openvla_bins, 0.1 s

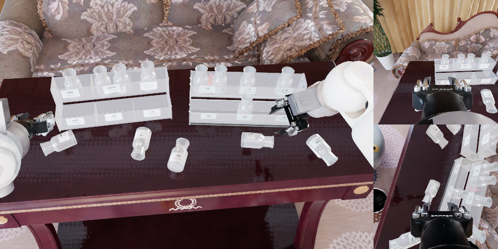R 238 -4 976, -28 25 93, -29 -94 17, 53. L -350 -24 857, -10 -30 95, 99 -8 8, 54. Camera 838, 1 -65 -76

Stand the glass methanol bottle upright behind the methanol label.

131 133 126 104 133 149 133 128 128 128 128 128 128 134
